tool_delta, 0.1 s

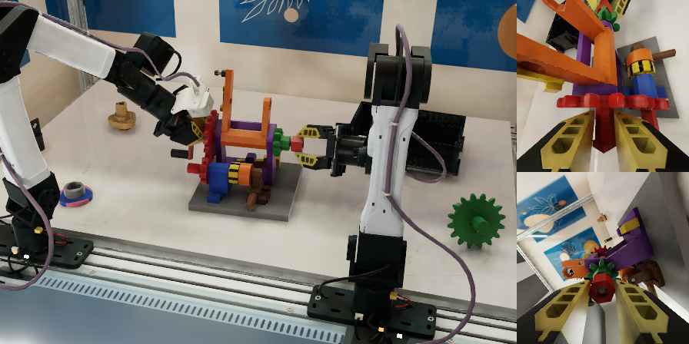R 84 641 1153, -89 11 44, -9 90 -42, 30. L -112 635 1190, 72 68 15, -19 39 -90, 22. Camera 756, 0 52 85, 100 0 0

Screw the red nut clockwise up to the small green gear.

R497499503492498531470 L500500500500500500478
